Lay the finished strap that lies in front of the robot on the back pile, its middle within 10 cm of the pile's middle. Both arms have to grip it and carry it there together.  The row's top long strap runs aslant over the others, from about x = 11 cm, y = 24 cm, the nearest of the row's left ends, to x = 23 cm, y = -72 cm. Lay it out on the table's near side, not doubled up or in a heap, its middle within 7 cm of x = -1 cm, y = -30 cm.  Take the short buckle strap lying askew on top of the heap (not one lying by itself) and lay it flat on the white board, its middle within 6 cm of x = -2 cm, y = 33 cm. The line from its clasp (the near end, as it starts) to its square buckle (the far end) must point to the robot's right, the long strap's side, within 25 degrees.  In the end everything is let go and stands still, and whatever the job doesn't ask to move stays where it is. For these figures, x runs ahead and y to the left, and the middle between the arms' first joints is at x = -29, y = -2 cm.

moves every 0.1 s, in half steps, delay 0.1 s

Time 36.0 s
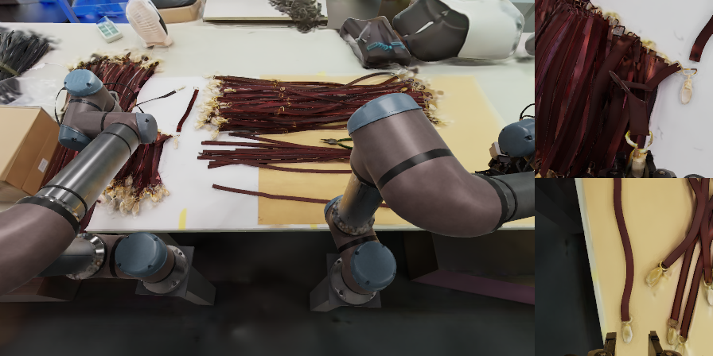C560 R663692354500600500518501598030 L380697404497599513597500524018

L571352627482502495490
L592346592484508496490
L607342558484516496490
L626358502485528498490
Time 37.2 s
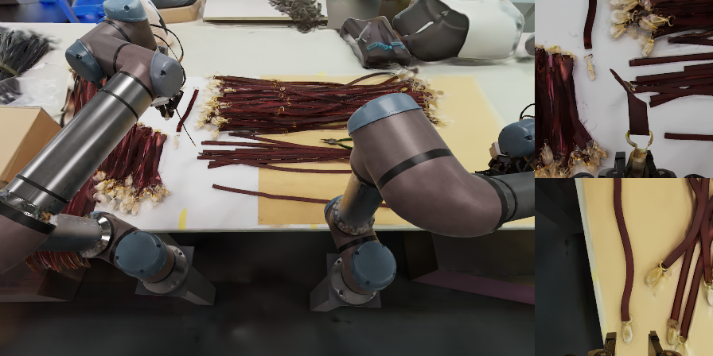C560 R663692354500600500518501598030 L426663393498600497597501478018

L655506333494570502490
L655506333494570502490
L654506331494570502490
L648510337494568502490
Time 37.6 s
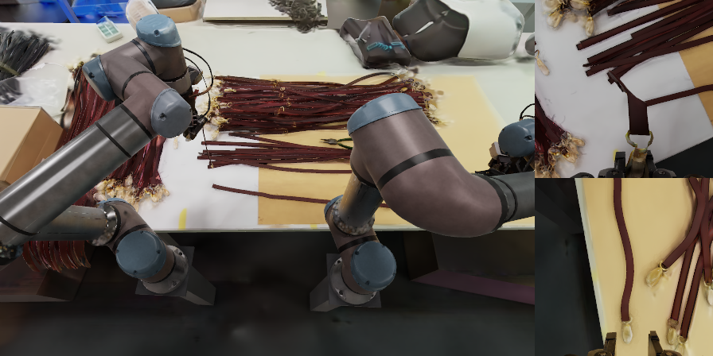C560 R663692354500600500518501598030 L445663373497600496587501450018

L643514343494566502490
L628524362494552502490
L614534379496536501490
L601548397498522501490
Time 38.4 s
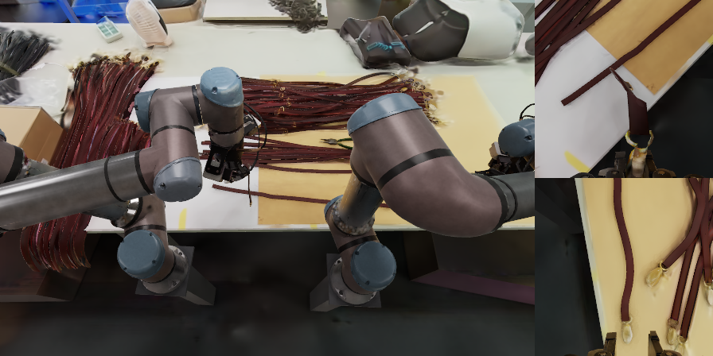C560 R663692354500600500518501598030 L472672345494600494568500427018

L531530472
L518518484
L510510493
L505506496
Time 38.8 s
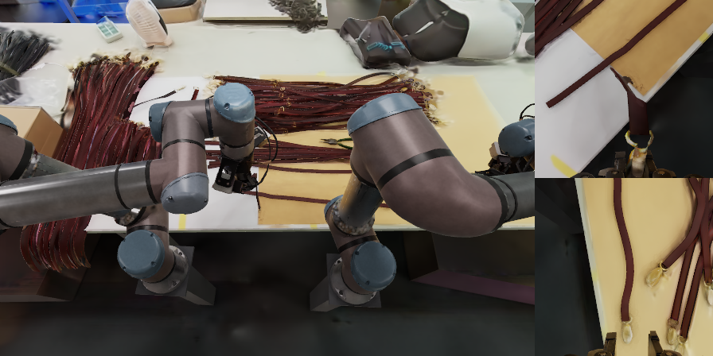C560 R663692354500600500518501598030 L476675342494600494568500426018

L504502499
hold
hold
hold
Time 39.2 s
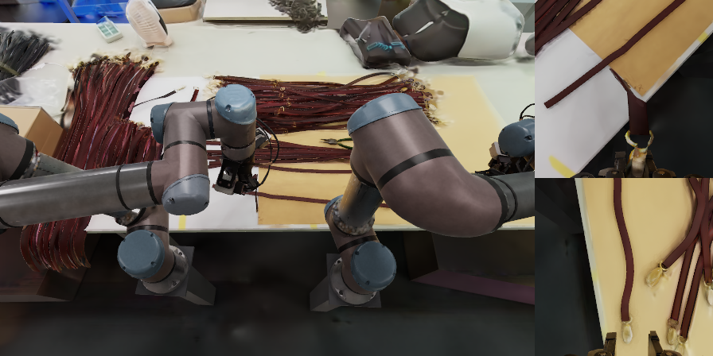C560 R663692354500600500518501598030 L476675341494600494568500426018

hold
hold
hold
hold
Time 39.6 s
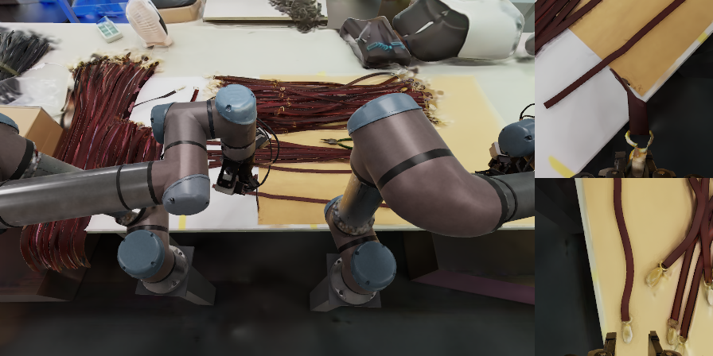C560 R663692354500600500518501598030 L476675341494600494568500426018

hold
L476510505
L455522509
L421538515
L394552521
L373560527
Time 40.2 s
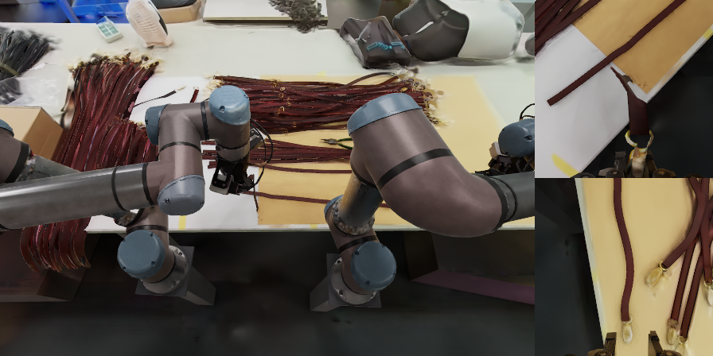C560 R663692354500600500518501598030 L470678343494600494568500426018

L359566529
L349570532
L343572534
L341574533
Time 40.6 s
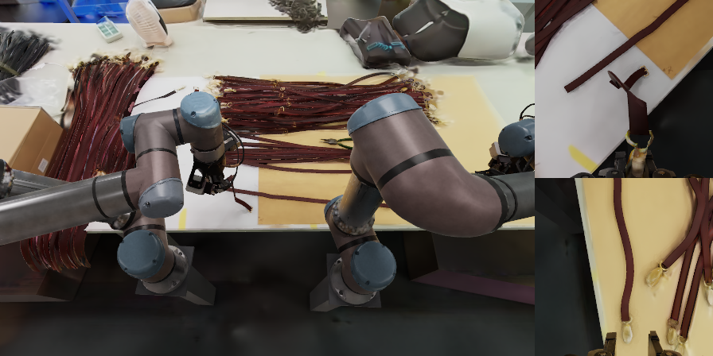C560 R663692354500600500518501598030 L453686347494600494568499426018

L338576531
L340578529
L339580527
L340582522
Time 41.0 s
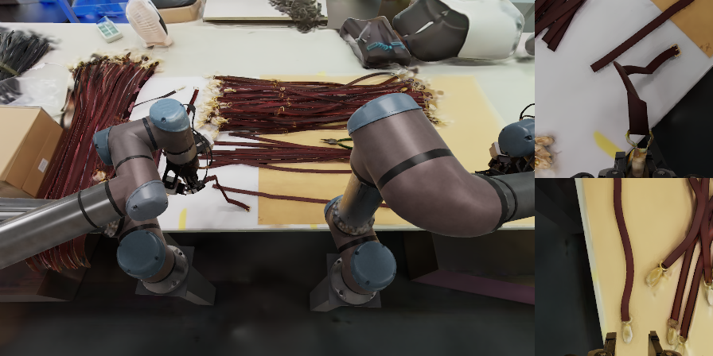C560 R663692354500600500518501598030 L433695351494600494568500426018

L341582518
L343584511
L345584506
L352586500
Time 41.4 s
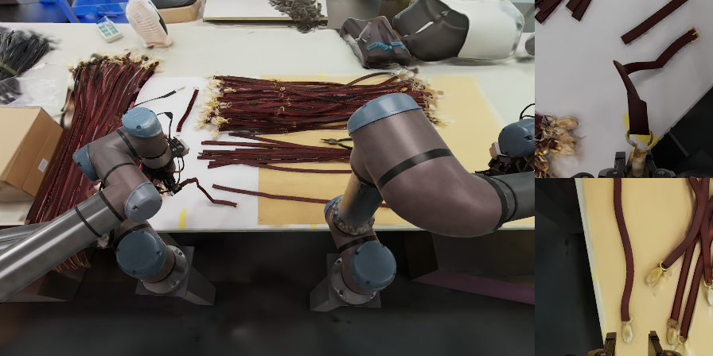C560 R663692354500600500518501598030 L414705353494600494568500426018

L358588494
L374592489
L387598485
L407602482
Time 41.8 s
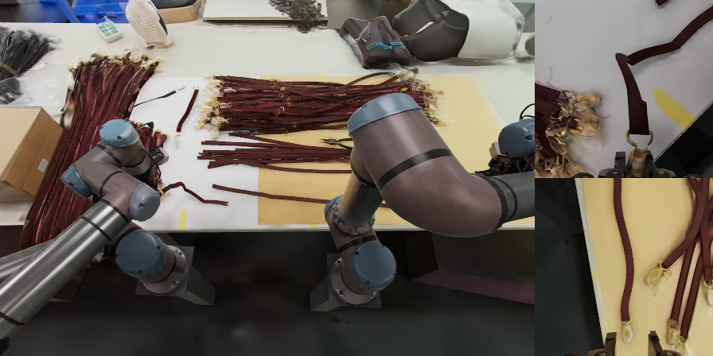C560 R663692354500600500518501598030 L398715353494600494568500426018

L422606482
L436602481
L445598483
L456586484
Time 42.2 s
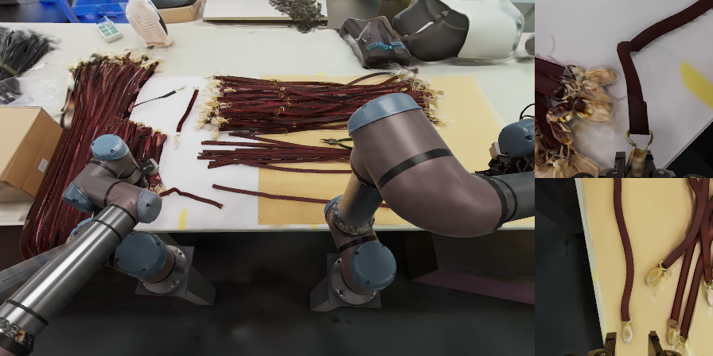C560 R663692354500600500518501598030 L389728351494600494568500426018

L465576487
L474566489
L479560492
L486544494
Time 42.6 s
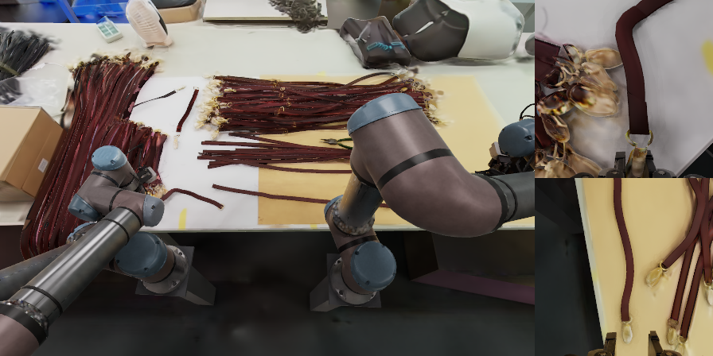C560 R663692354500600500518501598030 L385737350494600494568500426018

L490530495
L495516497
L497508497
L498504499
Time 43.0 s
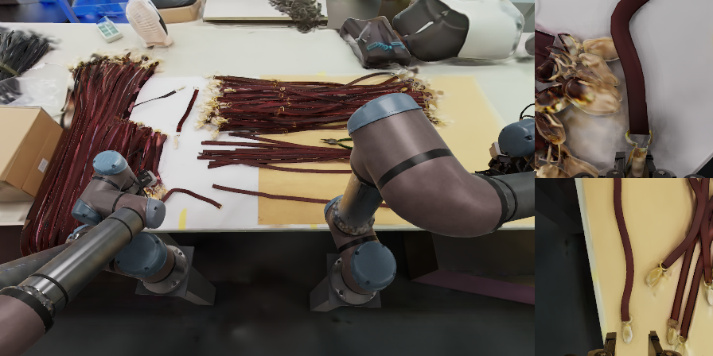C560 R663692354500600500518501598030 L384740349494600494568500426018

hold
hold
hold
hold
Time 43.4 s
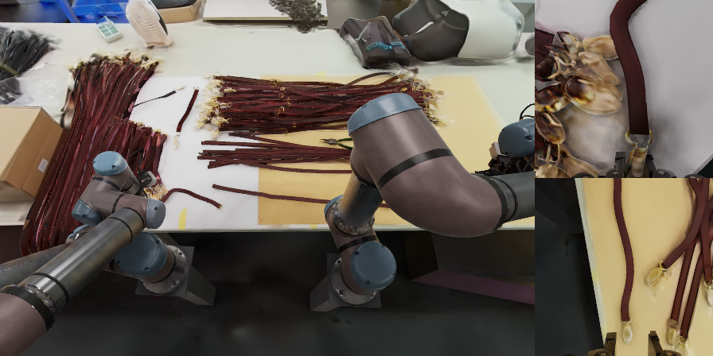C560 R663692354500600500518501598030 L384740349494600494568500426018

hold
L502500499500500500514
L502498499502500499511
L502498499502500499511
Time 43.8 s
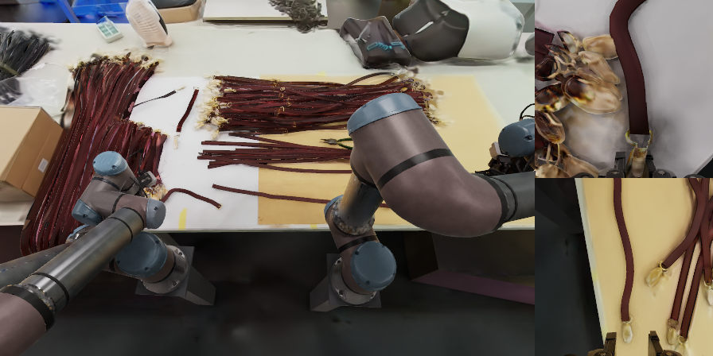C560 R663692354500600500518501598030 L384740349494600494568500426018

L502498499500500500511
L500478500500500500510
L500460500
L501426504
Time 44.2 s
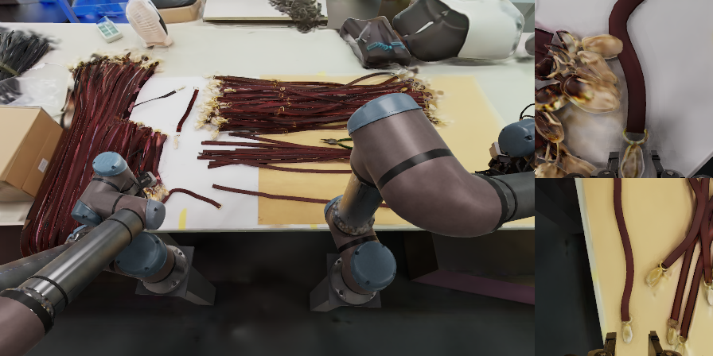C560 R663692354500600500518501598030 L384739349494600494568500426028

L501398504
L505370509501500498500
L510348512505500496500
L513332517507500494500
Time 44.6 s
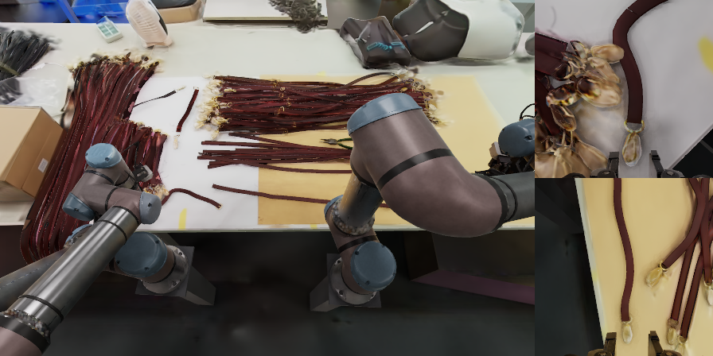C560 R663692354500600500518501598030 L384727350494600494568500426028

L516320520508500491500
L518322520508500491500
L518330520508500491500
L515354516508500491500
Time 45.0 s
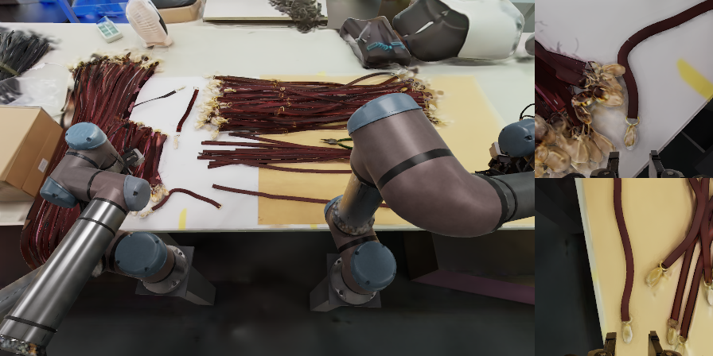C560 R663692354500600500518501598030 L387703352498600498568500426028

L513378515507500494500
L509414510505500494500
L504446507
L504470505
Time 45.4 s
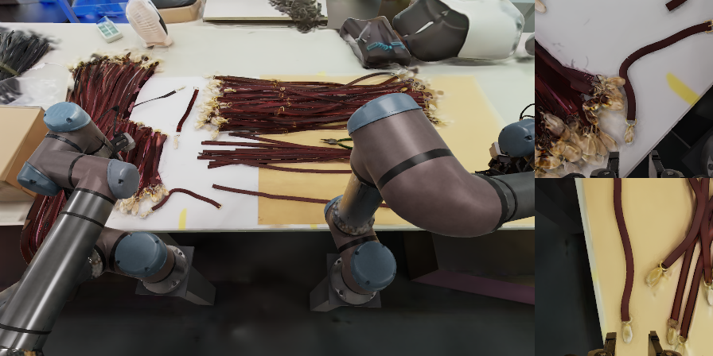C560 R663692354500600500518501598030 L388692353500600500568500426028

L501484504
L501492502
L501496502
hold
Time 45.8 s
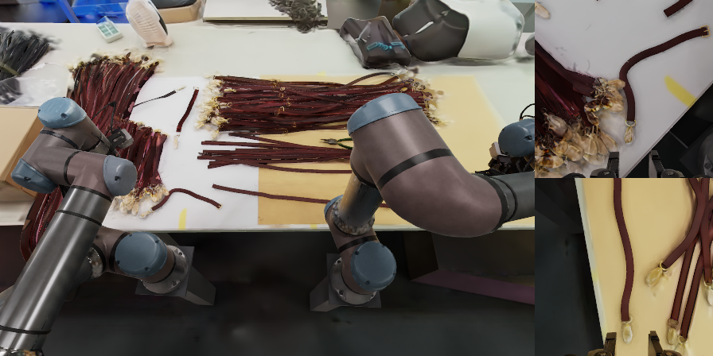C560 R663692354500600500518501598030 L388690354500600500568500426028

hold
hold
hold
hold
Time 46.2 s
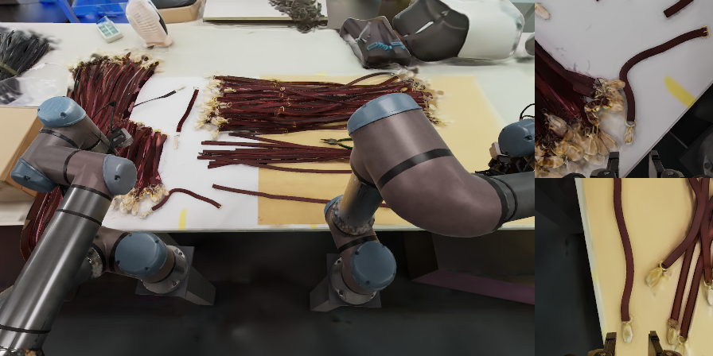C560 R663692354500600500518501598030 L388690354501600500568500426028

hold
hold
hold
hold
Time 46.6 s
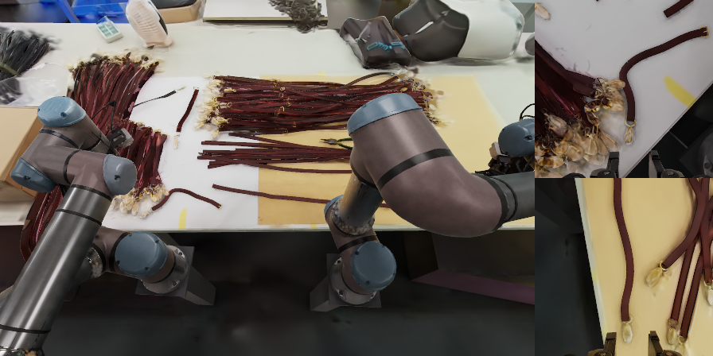C560 R663692354500600500518501598030 L388690354501600500568500426028

hold
hold
hold
hold
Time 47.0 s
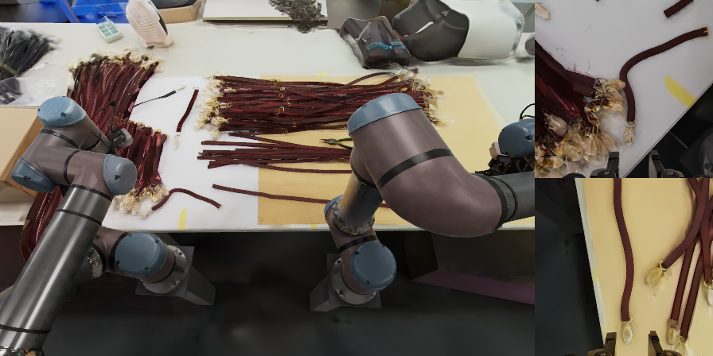C560 R663692354500600500518501598030 L388690354501600500568500426028

done
